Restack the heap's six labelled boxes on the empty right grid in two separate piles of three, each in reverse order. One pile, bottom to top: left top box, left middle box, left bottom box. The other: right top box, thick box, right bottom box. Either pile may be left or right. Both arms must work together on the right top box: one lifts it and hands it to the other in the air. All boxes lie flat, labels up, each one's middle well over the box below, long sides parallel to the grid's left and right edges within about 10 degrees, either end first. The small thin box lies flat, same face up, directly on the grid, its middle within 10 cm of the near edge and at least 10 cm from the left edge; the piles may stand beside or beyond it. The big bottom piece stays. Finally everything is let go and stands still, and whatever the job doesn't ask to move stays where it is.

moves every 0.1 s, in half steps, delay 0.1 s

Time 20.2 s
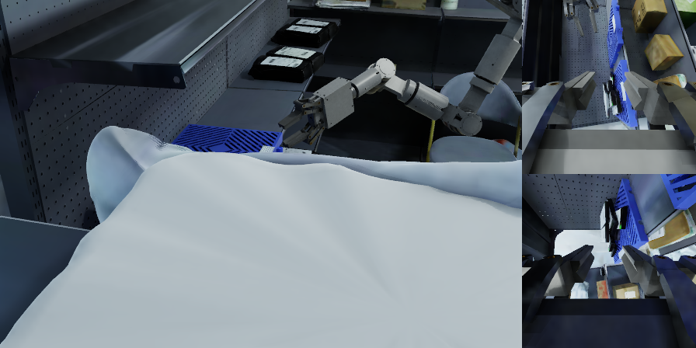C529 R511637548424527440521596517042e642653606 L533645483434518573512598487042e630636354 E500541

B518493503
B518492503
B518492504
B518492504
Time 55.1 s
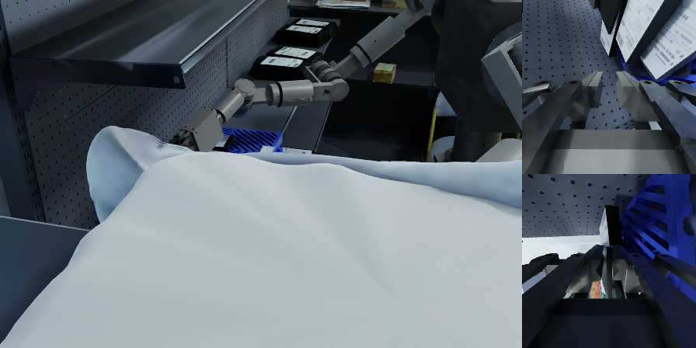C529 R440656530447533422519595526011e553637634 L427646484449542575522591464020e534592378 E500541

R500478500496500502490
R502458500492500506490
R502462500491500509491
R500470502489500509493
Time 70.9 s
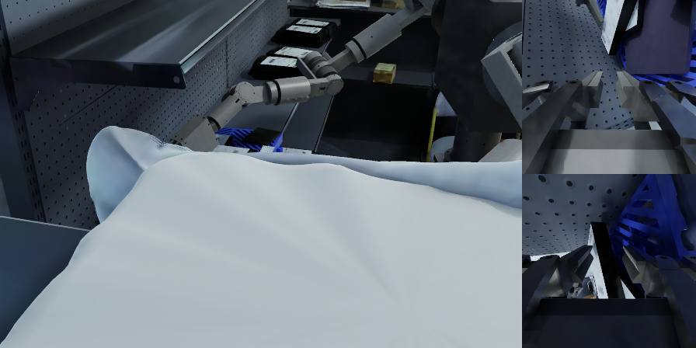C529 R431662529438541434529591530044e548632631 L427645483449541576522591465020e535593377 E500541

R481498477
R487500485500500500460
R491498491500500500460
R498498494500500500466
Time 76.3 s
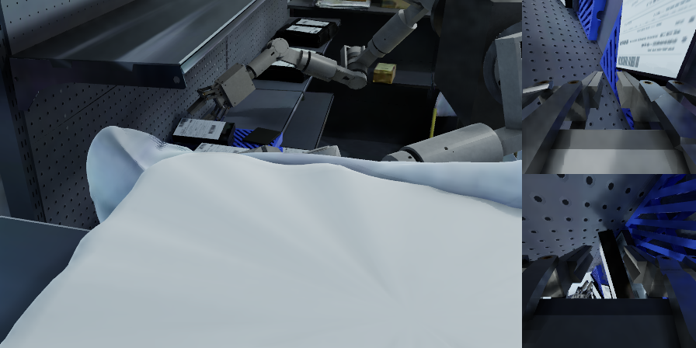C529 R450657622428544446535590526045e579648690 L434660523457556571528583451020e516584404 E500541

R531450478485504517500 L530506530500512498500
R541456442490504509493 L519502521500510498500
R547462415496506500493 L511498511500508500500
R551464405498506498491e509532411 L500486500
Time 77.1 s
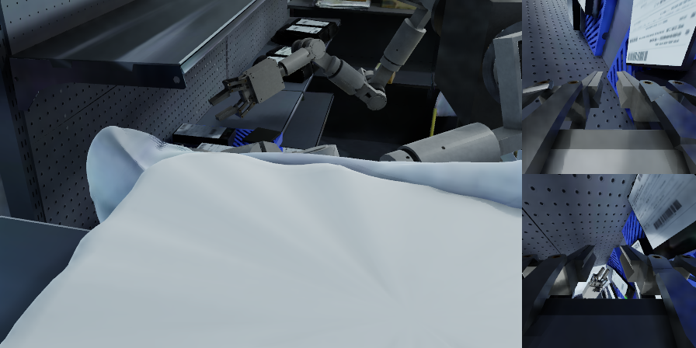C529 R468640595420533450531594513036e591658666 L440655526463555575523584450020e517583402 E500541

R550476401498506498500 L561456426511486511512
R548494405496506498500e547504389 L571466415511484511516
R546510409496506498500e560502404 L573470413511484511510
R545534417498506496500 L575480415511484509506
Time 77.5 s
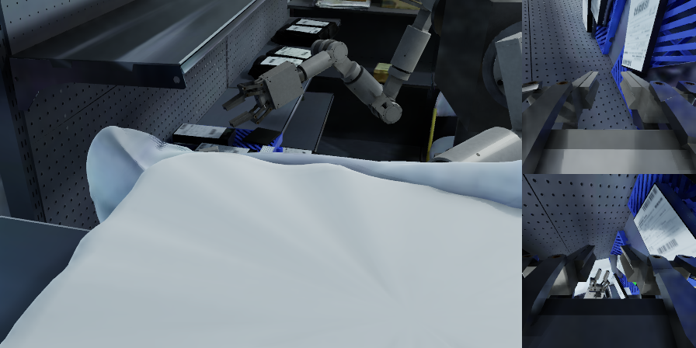C529 R479637574418533453533594510036e598660644 L453645512452545575520589459035e529581382 E500541

R541548423498506498500 L577488413511482509500
R538568427e561502482 L579494413511482511500
R536582432498504498500e552502497 L581498413511484511500
R530586440500504498500 L579512417511486509500
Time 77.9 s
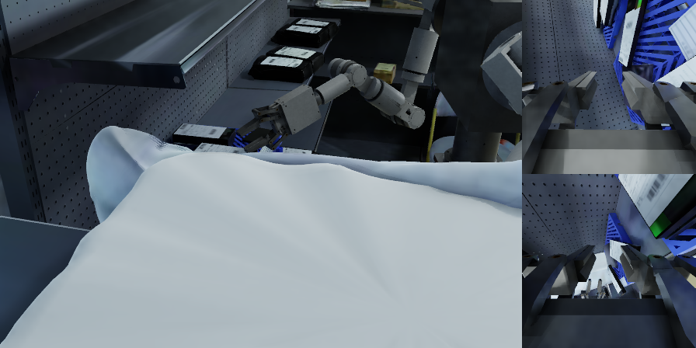C529 R487649557417533455534594506036e612659633 L470640494439533572516594470037e548586364 E500541

R525584444500504498500 L577524421509486509500
R501562458 L574542427507486510500
R476542469e460506508 L568554432509488509500e561526480
R475522484e445510523 L562568438508488507500e555544489
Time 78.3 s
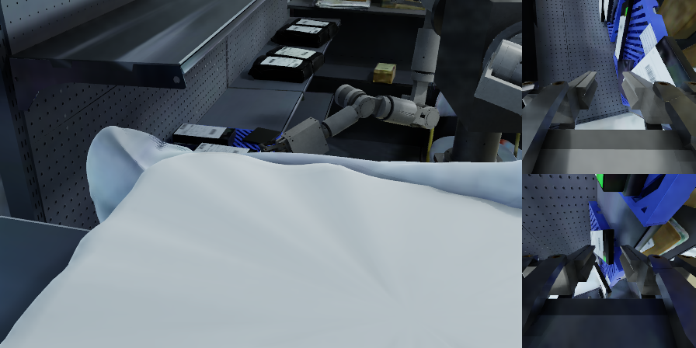C529 R489666546417535457537593503036e618659630 L487646476428520567510598481037e566589356 E500541

R482508495 L562586440506488506500
R490504499 L547578453506492506500
R496502498 L534566466506494506500
Re471506522 L506548494504496504500
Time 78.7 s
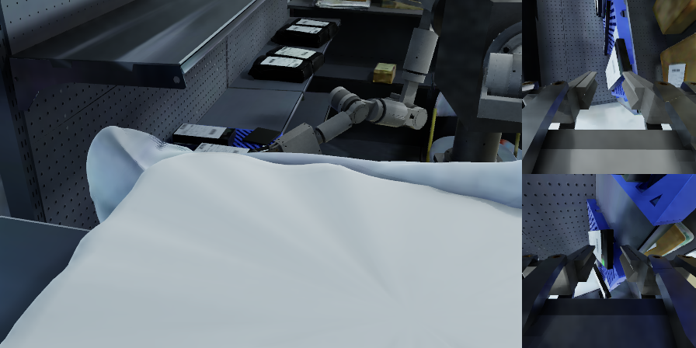C529 R487667544417535457536593505036e611660633 L497661465422513561506599487037e573599356 E500541

Re466506528 L481534517
L481518519
L489506513
L494502504
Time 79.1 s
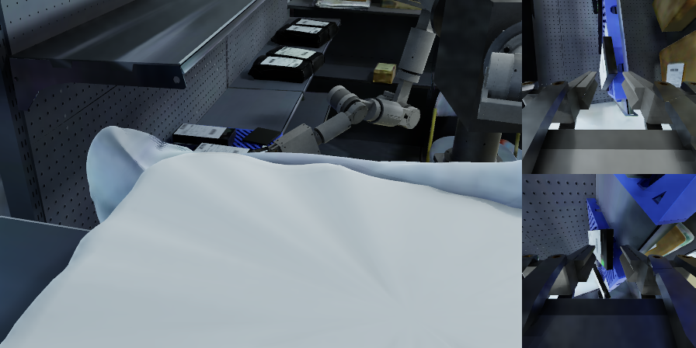C529 R486667544417535457536593505036e608660635 L495667467422513561506599488037e574605358 E500541

Re479502517
Re481502515
hold
hold
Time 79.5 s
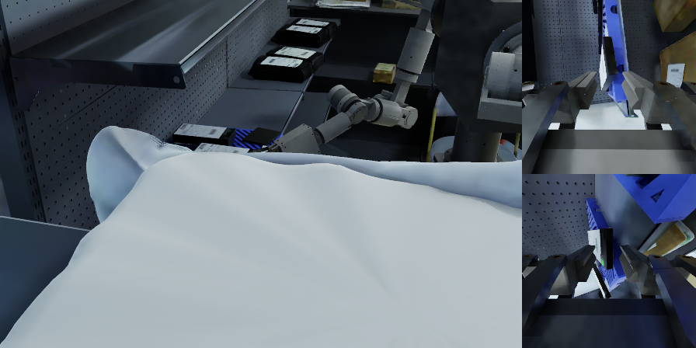C529 R486667544417535456536593505036e607660636 L494667467422513561506599488037e574605358 E500541

hold
R484508499498508500500
R468516498498514500500
R466514494498512500500
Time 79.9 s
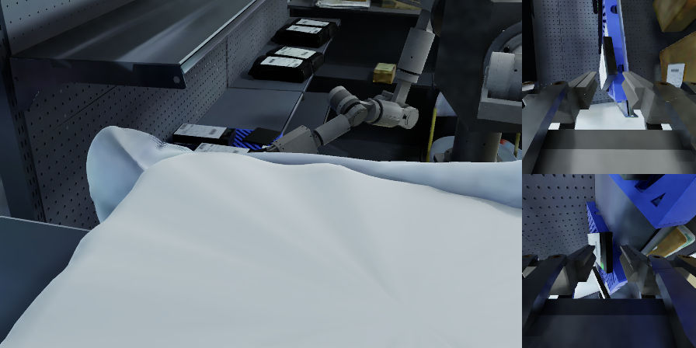C529 R484669544415534460536593503036e606660634 L494667467422513561506599488037e574605358 E500541

R467510492498510500500e467494484
R469504492e450496503
R467500492
R474500493
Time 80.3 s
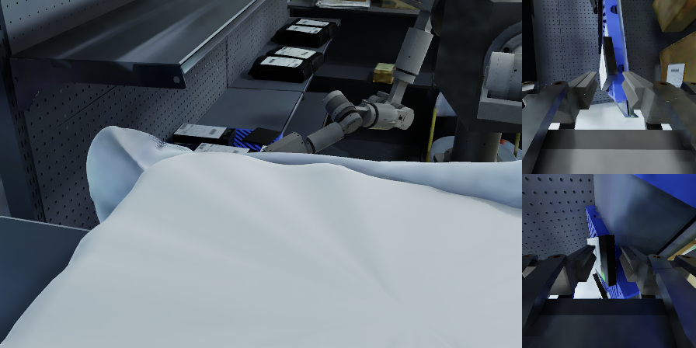C529 R477670542413534464536593500036e601658630 L494667467422513561506599488037e574605358 E500541

R484498495
R492498496498500502488e465500520
R496498498500500502488e463502526
R496482502505498512488
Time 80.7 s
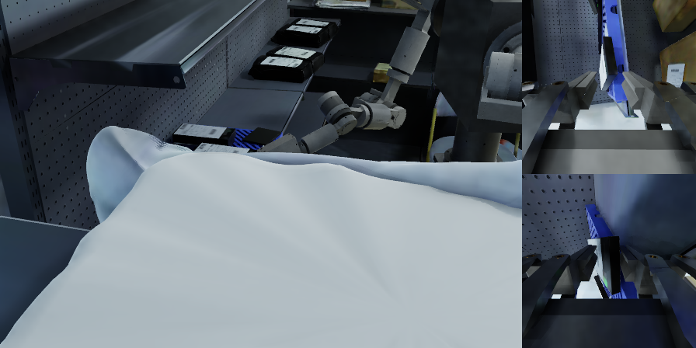C529 R474670541413533464536593499029e596658631 L494667467422513561506599488037e574605358 E500541

R498468502505498522495
R500464502507496526492
R500462500507496526494e491506527
R500470500505498518480e481502525
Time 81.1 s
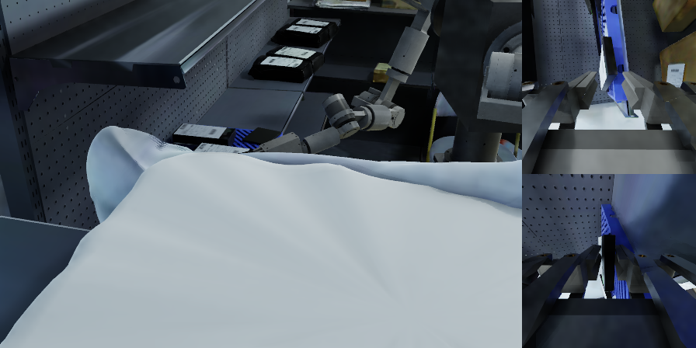C529 R474664541409521464521598504018e596659634 L494667467422513561506599488037e574605358 E500541

R498478500505498510483
R498474502502500504486
R500468502500500500487
R500480500498500500487
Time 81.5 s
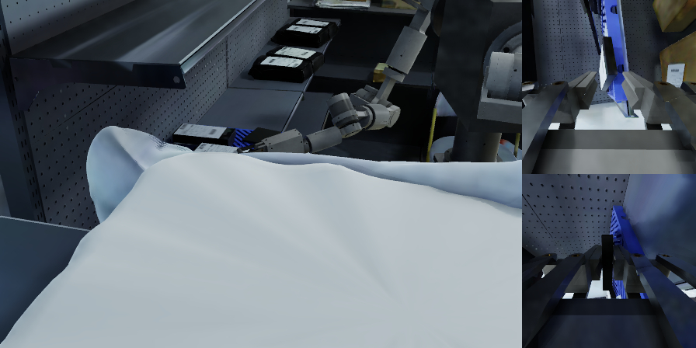C529 R474658541408516463515599507013e593659637 L494667467422513561506599488037e574605358 E500541

R498494500e488500507
Re488500509
hold
hold
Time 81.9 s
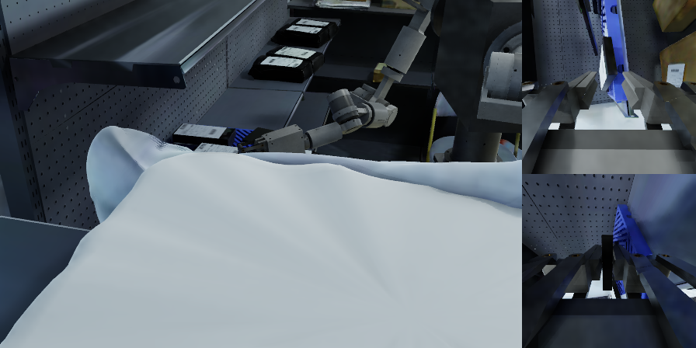C529 R474656541408516463514599506013e592659637 L494667467422513561506599488037e574605358 E500541

hold
R499486518500504500490
R498472536500510500490
R499456556500518500490
R498446576502524500490
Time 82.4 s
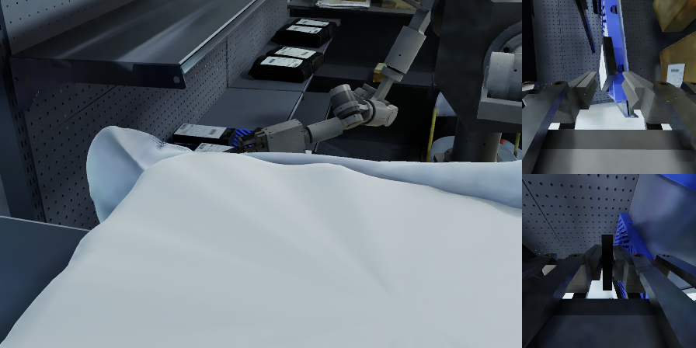C529 R473650549406516470515599505013e592659637 L494667467422513561506599488037e574605358 E500541

R497452588500526502490e504500496
R497462596500530502490e500500500
R496480606502532500490
R496490610500534500490
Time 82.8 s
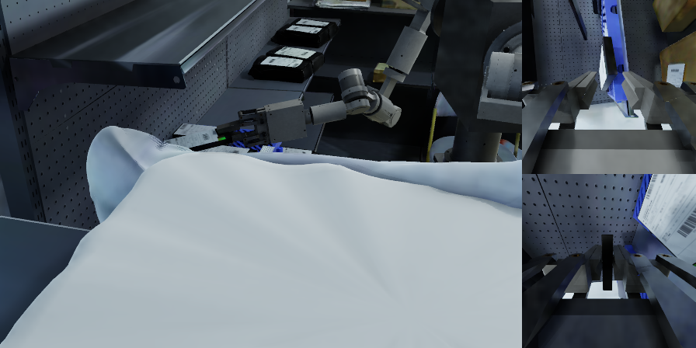C529 R472643567402515489515599503013e595659636 L494667467422513561506599488037e574605358 E500541

R498500614502536502490
R498504614502534502490e496502508
R498512612502534500490e485500515
R496518610502534502490
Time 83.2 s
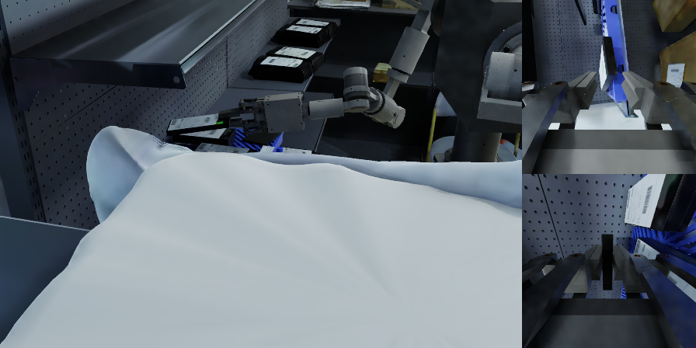C529 R472643592402515515515599499013e597659635 L494667467422513561506599488037e574605358 E500541

R497526588502526502490
R498534568502520500490
R500540536500512500490
R501540510e491502519
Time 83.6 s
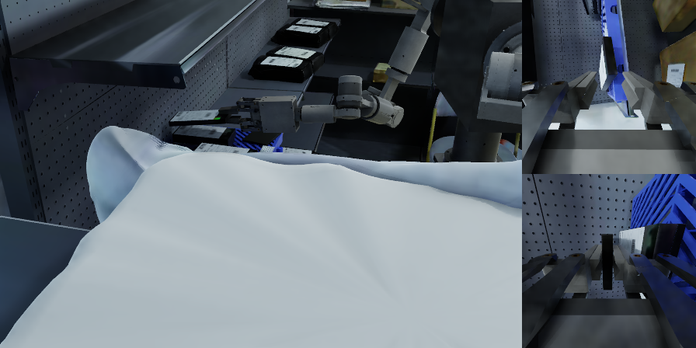C529 R471649609407514533514599497013e596659637 L494667467422513561506599488037e574605358 E500541

R500528502e489502519
R498516502
R500508500
hold
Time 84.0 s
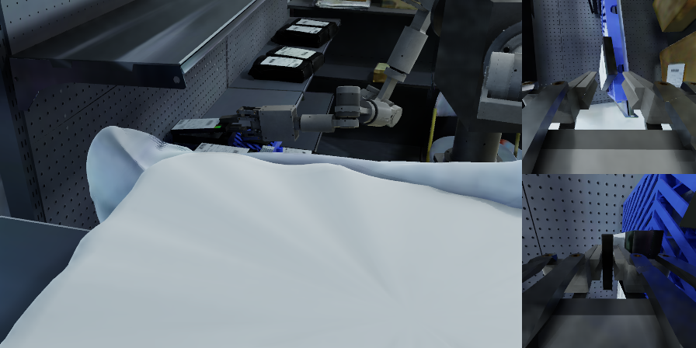C529 R472655610407515534514599497013e596660639 L494667467422513561506599488037e574605358 E500541

hold
hold
R498498500498500494514 L493506514
R498498500495500488509 L484510529498498498500
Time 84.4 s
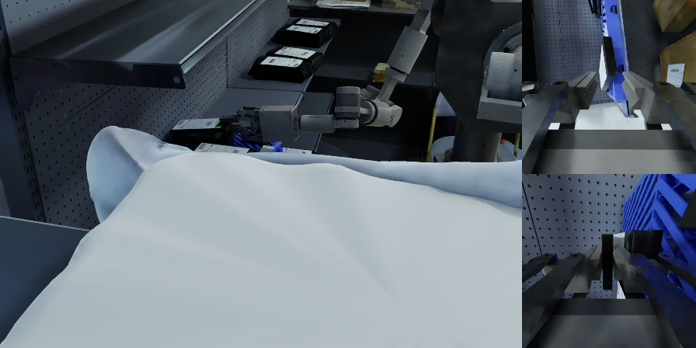C529 R471655610407515534515599497013e595660639 L494667468422513561507599488037e573606359 E500541

R496496500491500480513 L480508531
R496494500487500475508 L480506527
R496494500485502475511e455484481 L477502523
R496496500487502475508e441480485 L477500521
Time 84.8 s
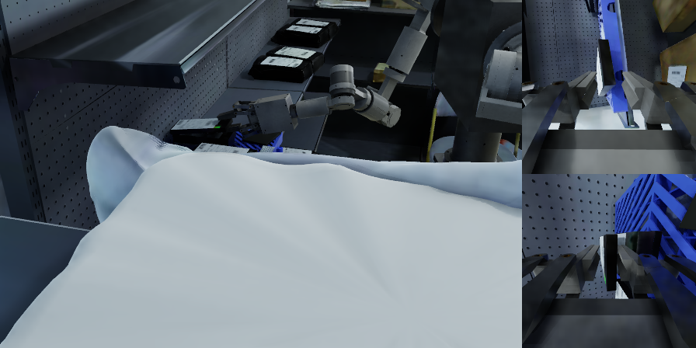C529 R471655610411532532531595491026e592658634 L490669474422514560508599487037e572611362 E500541

R510494495491500482507 L479500517
R524494491494500492500 L479500515
R536496492498498500500 L485500513500500498491
R544494494502496504500e510512531 L490498509500500498491
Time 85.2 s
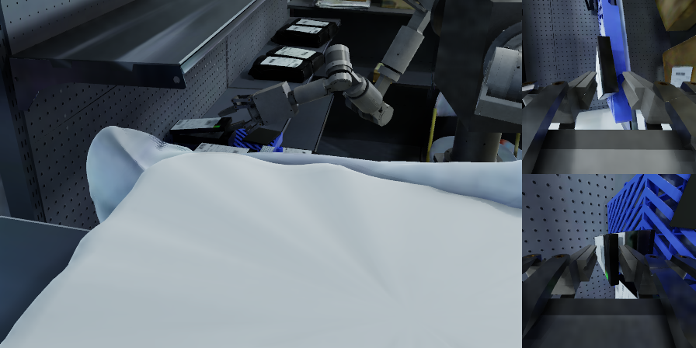C529 R474653609415543530540590485032e587656633 L486669477422515560508599487036e570614364 E500541

R546492507505490518500e524522575 L496494504502500500491
R543486524508486530500 L498488500504500502500
R548488529512484531500 L500474500508498504493
R546486530512482531500 L500460500510498503493
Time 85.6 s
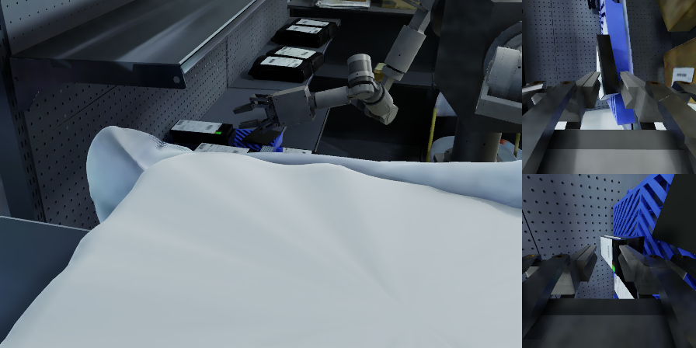C529 R483651611407528524527596491033e595661647 L484668477421513560508599489027e570614364 E500541

R535494524509486524500 L498466500508500502475
R525496517507492516500e549500553 L500478502504500502478
R512496507504496508500e539502516 L500474500500500500482
R504502502 L500468500500500500482
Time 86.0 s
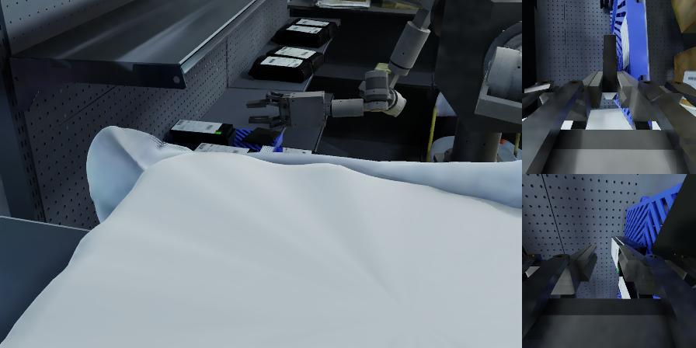C529 R490649615402511517511599498033e605662665 L484661478421509560507600494019e570613364 E500541

L500480498500500500482
L500496498
hold
hold
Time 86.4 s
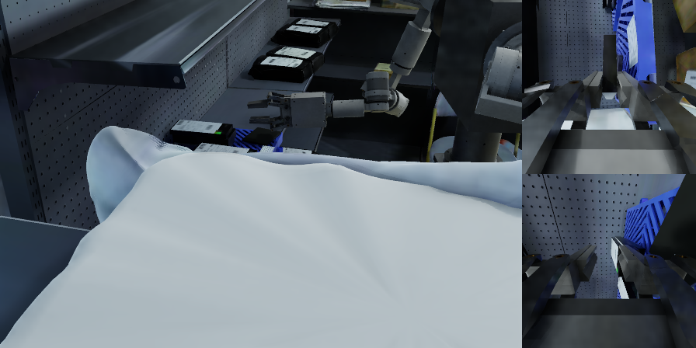C529 R490649615402511517511599499033e607662665 L484657478421509560506600494019e570611363 E500541

hold
L501496524
L501494548502504500490
L502490580504506498490
L502486604502506498490
L502484616502508496490
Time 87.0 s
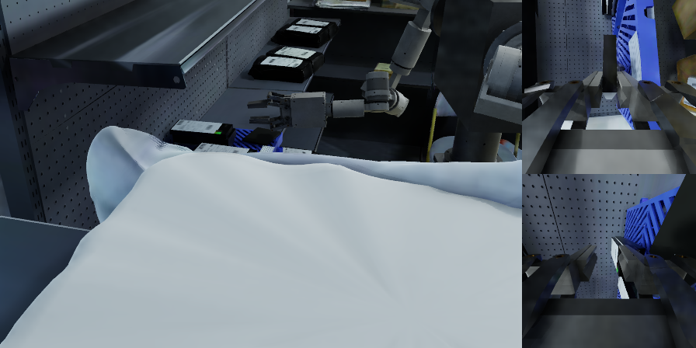C529 R490649615402511517511599499033e607662665 L485656493423510563507600493019e567619370 E500541

L501482620502508496490
L503482624504508496490e476568579
L503484624504508496490e477564585
L503482622506508496490
